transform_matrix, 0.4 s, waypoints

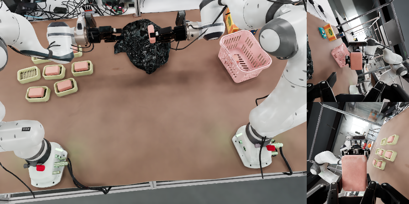R 477 -57 303, -6 100 -3, 37 0 -93, 55. L 503 90 314, 0 -100 -3, -38 -3 92, 83. Camera -288 -18 1116, 45 -2 -90, -8 -100 -2
right matrix: 0.929 0.366 -0.060 0.477 0.066 -0.005 0.998 -0.057 0.364 -0.931 -0.028 0.303; gripper: 0.055
left matrix: 0.924 -0.383 -0.004 0.503 -0.015 -0.026 -1.000 0.090 0.383 0.923 -0.029 0.314; gripper: 0.083

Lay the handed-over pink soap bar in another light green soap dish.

right matrix: 0.937 0.348 -0.032 0.495 0.029 0.013 0.999 -0.005 0.349 -0.937 0.002 0.295; gripper: 0.014
left matrix: 0.942 -0.335 0.034 0.525 0.032 -0.012 -0.999 0.037 0.335 0.942 -0.001 0.307; gripper: 0.082
